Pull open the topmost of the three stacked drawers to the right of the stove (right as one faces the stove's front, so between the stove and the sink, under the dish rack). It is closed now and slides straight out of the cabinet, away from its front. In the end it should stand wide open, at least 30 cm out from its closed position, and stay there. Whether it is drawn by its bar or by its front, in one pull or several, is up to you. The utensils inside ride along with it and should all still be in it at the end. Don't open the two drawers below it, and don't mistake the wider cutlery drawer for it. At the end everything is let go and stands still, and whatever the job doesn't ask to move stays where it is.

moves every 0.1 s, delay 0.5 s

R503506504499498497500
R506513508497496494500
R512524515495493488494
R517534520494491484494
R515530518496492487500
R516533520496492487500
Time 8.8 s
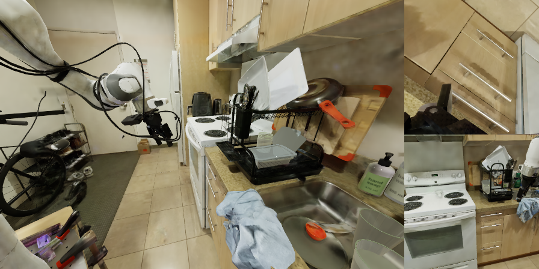C520 R458567389530595501427522565088e376458299

R520533522495491485500
R518524520496493487500
R519528525496492487492
R522530528496490485492
R520524523497492487494
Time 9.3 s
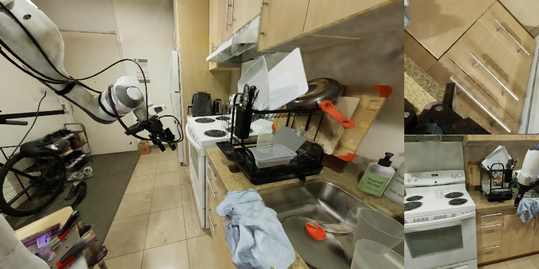C520 R461575393544590498426537556082e381459305

R521528524496492486500
R523529525494492484500
R519522523495494486500
R519526526495493485493
R522528528495491483493
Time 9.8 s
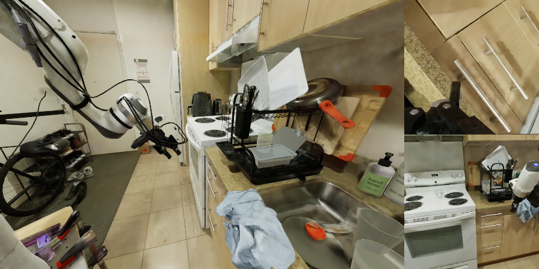C520 R467586399560580499428554543073e390462315

R520522524496493485494
R522526525495492485500
R525528526495491483500
R523522523496492485500
R524526524496492484493
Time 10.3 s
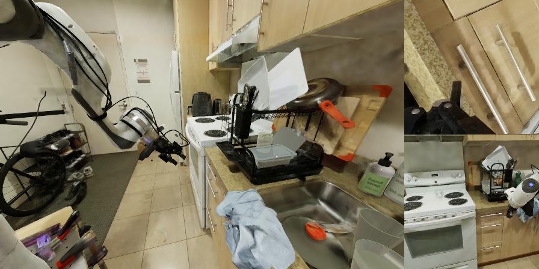C520 R472596405572570501434568531069e400468325

R527527526495491483493
R523521522496492485494
R525524524496491484500
R527524524495490483500
R525519522496492485500
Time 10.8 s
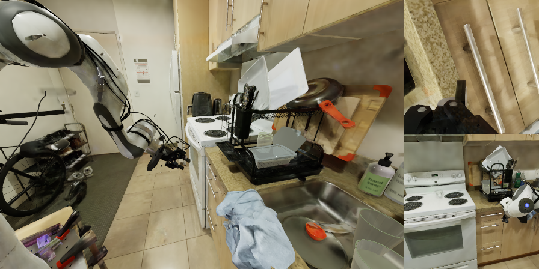C520 R479606411583556505444581519065e407476336

R525519521497492486492
R523515519497493487492
R522511518498493488495
R520509516498494489500
R517507514499495490500
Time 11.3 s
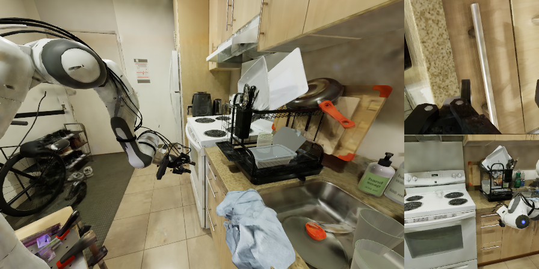C520 R487615417590541511458590507058e412487346

R514504513499495492500
R512502511500496493500
R512501510500496493500
R512500509500496493500
R511500509500496493500
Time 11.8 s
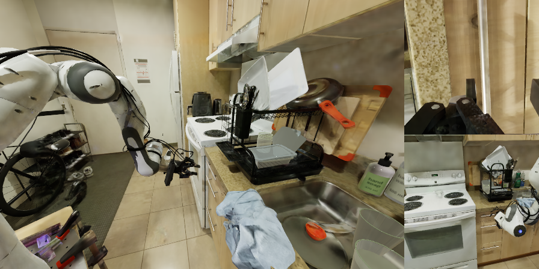C520 R495621421594529517470595499050e415497353

R509500508500497494500
R506499507501498495500
R504498506501498496500
R502497506501498497500
R502497505501498497500
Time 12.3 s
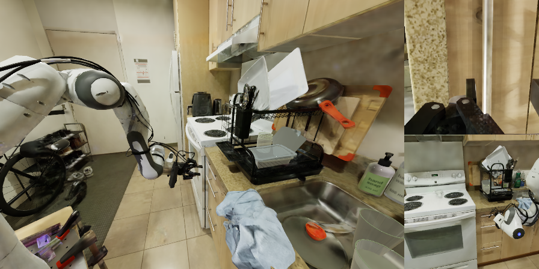C520 R498623423595525520475597496050e416501355

R502496505501499497500
R502497504501499498500
R501498504
R500499503
hold
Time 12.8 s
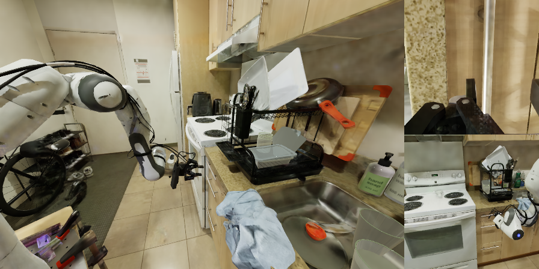C520 R499623424595523521478597495050e416503356

hold
hold
hold
hold
R511501502
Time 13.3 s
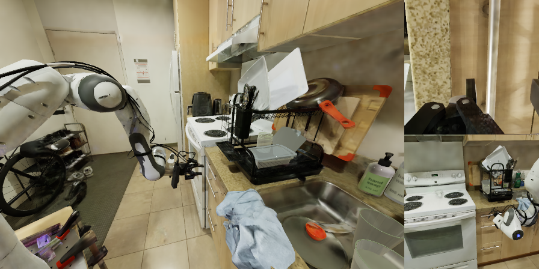C520 R500622425595521522480598495050e416504357

R522502504
R535505507
R543509509
R542513509
R538514508
R525512506498500503460
R515508505498499502460
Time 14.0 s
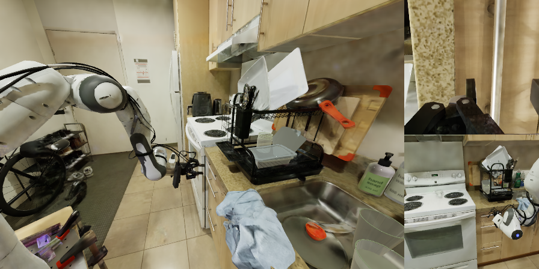C520 R503622426596519522481598496050e416505357

R507506504497499502460
R503505503497499503463
R502505501497500503473
R503501501497500502483
R503499501498500502488
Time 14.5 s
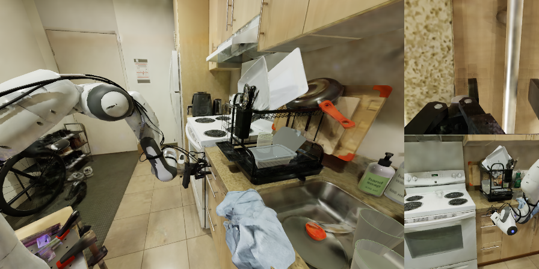C520 R515624428596518522482598498037e421511357

R503499501498500502488
R503499501498500502488
R503499501
R503499501
R503499501
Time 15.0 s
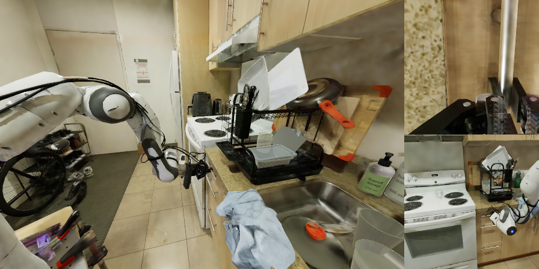C520 R515625428596519523482598497013e421512358

R503499501
R498499500
R493499499
R480499496
R468499493
R454499490
R439499487
R434499485
R426499484
R423499483
R424499483
R426499484
R427499484
R429499485
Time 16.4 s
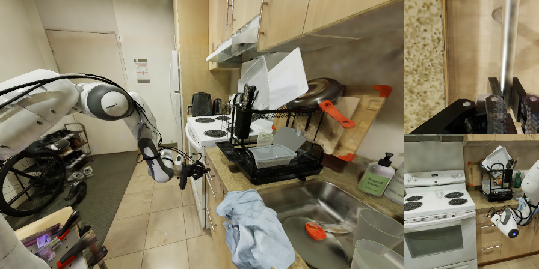C520 R506625426596518522482598496013e418509358

R428499485
R428499485
R429499485
R429499485
R429499485
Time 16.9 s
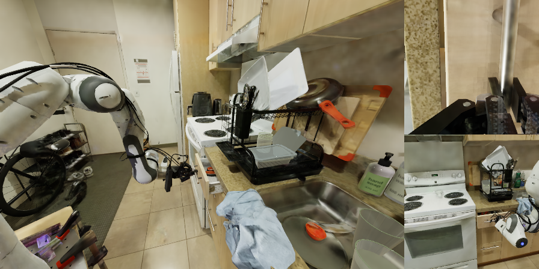C520 R489625422596518522482598495013e412504359

R430499485
R431499485
R431499486501499503490
R432499486501499503490
R435499487501499502490
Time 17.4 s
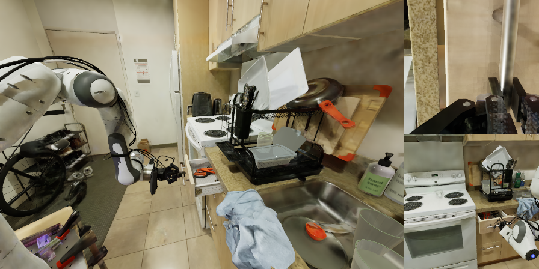C520 R471625418596518521482598495013e405500360

R440499488501498502490
R447499489501498502490
R454499491501498502490
R462499493501498503490
R467499494501499503490
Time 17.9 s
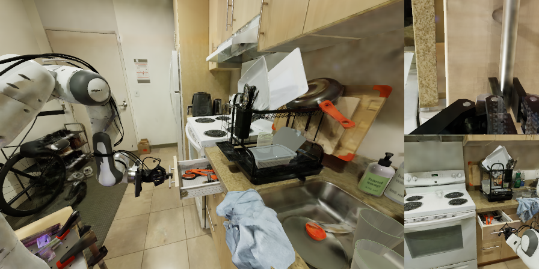C520 R453625414596519521482598495013e398498362

R471499495501499503490
R473499495
R474499496
R474499496
R474499496
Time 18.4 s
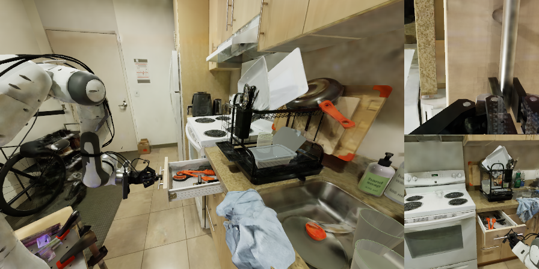C520 R440625411596519521482598495013e392498363

R475499496
R478499497
R481499497
R483499498
R484499498
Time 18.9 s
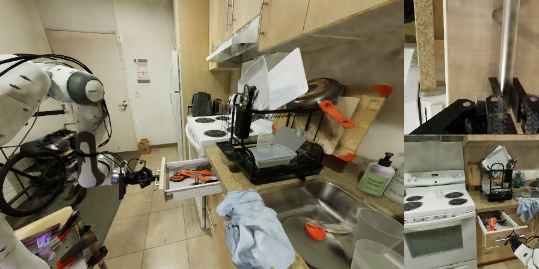C520 R436625410596519521482598495013e391498363

R485499498
R485499498
R485499498
R485499498
R485499498
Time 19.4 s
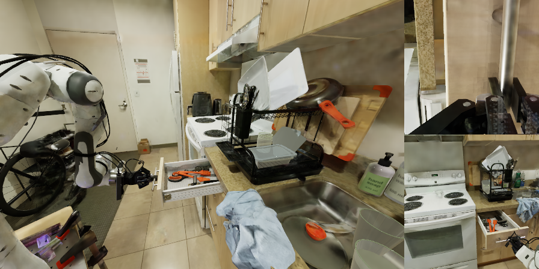C520 R434625409596519521482598495013e390498363

R485499498
R485499498
R485499498
R485499498
R485499498501499502527
R485499498501499502527
R485499498501499502527
R491497496501499501517
R500496492500501500507
R505496491
R507495493
R506495496
R505496498
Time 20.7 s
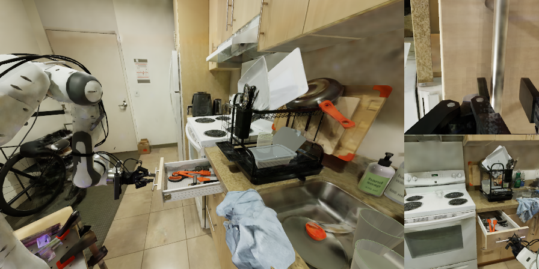C520 R429626411595521523480598495036e389497364

R503498499
hold
hold
R488500498500500500516
R476497495500500500516
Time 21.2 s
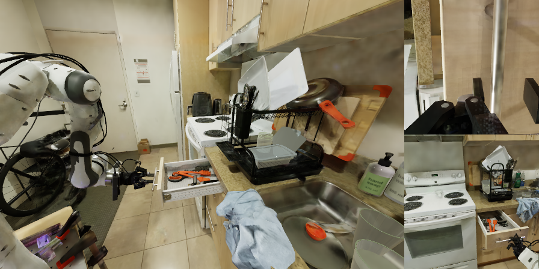C520 R429625409595520522480598495039e388497363

R462485493500500500530
R451472492501499499520
R459457495501498498532
R471447497501498497525
R487456499500498497516
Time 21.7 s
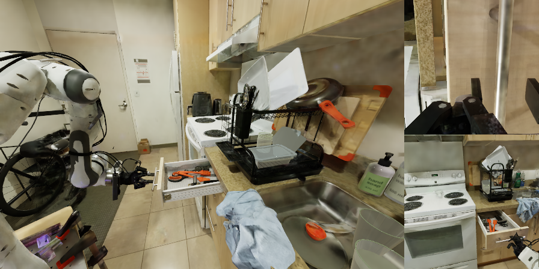C520 R429624408595521522480598495047e387495363

R497469499499499497507
R500483500498499497500
R499494500498499498500
R498498501497499499500
R498499502497499499500
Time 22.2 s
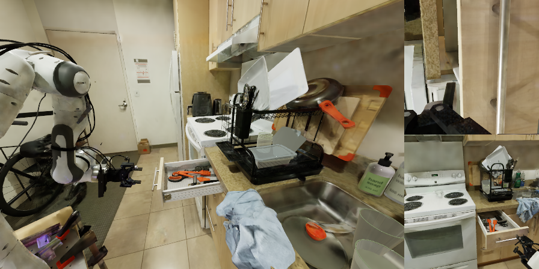C520 R416616406595523522477597497084e382490359

R498499502
R498499502
R498499502
R499499502
R500499502
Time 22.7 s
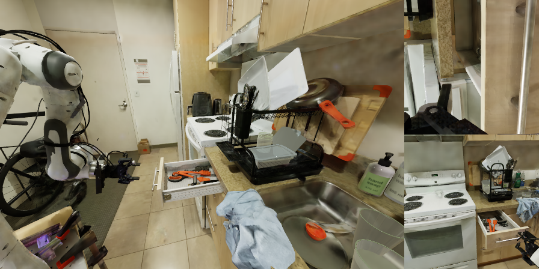C520 R416611405595521522479598497087e381485355

R501498501
R501499501
hold
hold
hold
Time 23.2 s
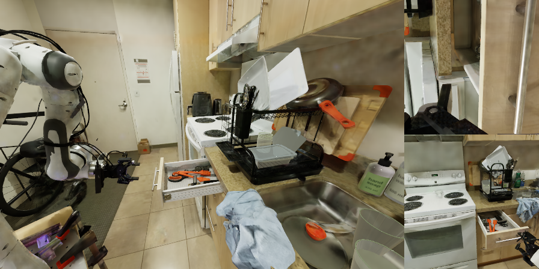C520 R415611405595521523479598495087e381485355

hold
hold
hold
hold
hold
hold
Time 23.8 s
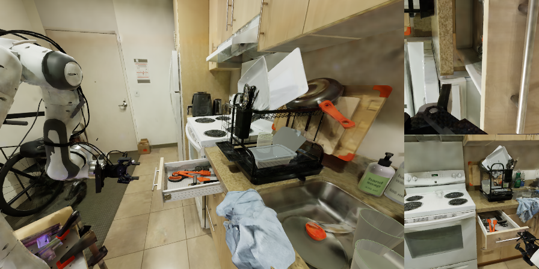C520 R415610406595521523480598495087e381485355

hold
hold
hold
hold
hold
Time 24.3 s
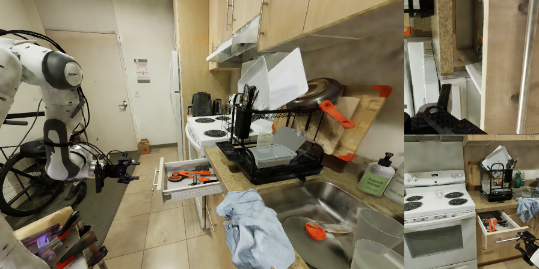C520 R416610405595521522480598495087e381485355

hold
hold
hold
hold
hold
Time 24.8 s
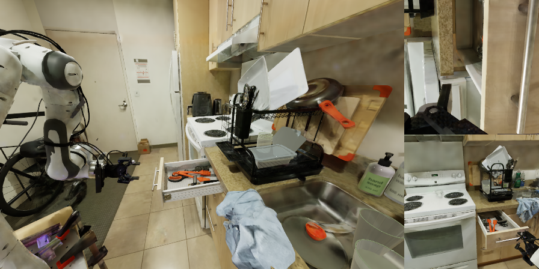C520 R416610405595521522480598495087e381485355

done
